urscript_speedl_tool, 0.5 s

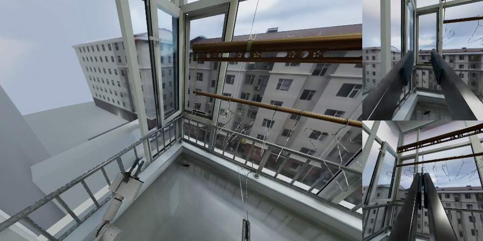R 248 551 196, 21 -65 73, 95 -3 -31, 2. L -246 545 491, 34 -40 85, 93 0 -37, 28. Base. Camera 470, 0 47 88, 100 0 0

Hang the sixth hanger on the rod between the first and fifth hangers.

speedl(in_tool([0.000, 0.000, 0.000, 0.00, 0.00, 0.00]), a=5) # right
rq_move(255) # right
speedl(in_tool([0.000, 0.000, 0.000, 0.00, 0.00, 0.00]), a=5) # left
rq_move(178) # left
set_base([0.026, 0.042, 0.027])
